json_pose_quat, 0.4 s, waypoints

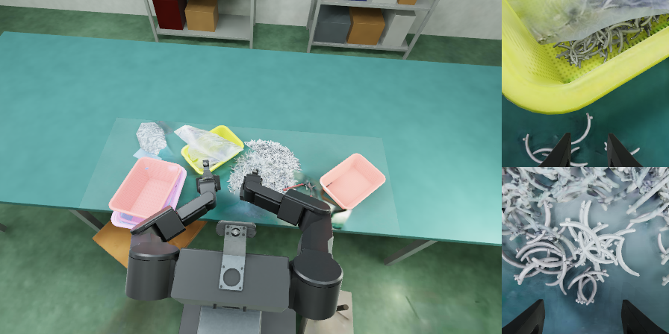R 422 -26 28, -2 0 -100, -7 -100 0, 51. L 495 178 47, 61 15 -78, 22 -97 -1, 23. Camera -134 -37 1229, 52 2 -85, 8 -100 2
{"right": {"position": [0.422, -0.026, 0.028], "rotation": [0.001, -0.999, 0.037, 0.008], "gripper": 0.051}, "left": {"position": [0.495, 0.178, 0.047], "rotation": [0.043, -0.937, -0.105, -0.330], "gripper": 0.023}}

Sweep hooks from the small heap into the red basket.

{"right": {"position": [0.427, -0.024, 0.032], "rotation": [0.001, -1.000, 0.031, 0.002]}, "left": {"position": [0.497, 0.178, 0.030], "rotation": [0.040, -0.940, -0.113, -0.320], "gripper": 0.024}}
